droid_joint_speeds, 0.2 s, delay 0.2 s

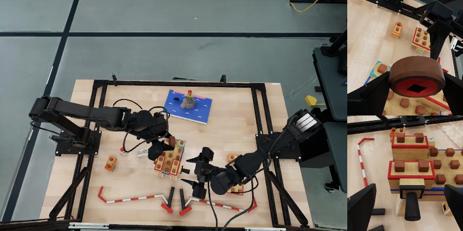R joints 35 95 65 -12 41 29, -154 -34 195, 22 84 -50, 97 -24 2, 69. L joints -6 81 67 -22 3 -24, -61 34 252, -15 -79 -59, -93 -9 36, 52. Camera -307 13 1034, 42 1 -91, 2 -100 0

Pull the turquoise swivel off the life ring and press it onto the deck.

[0.00, 0.00, 0.00, 0.00, 0.00, 0.00, 0.13, -0.22, -0.11, -0.15, 0.05, -0.30, 0.34, 0.86]
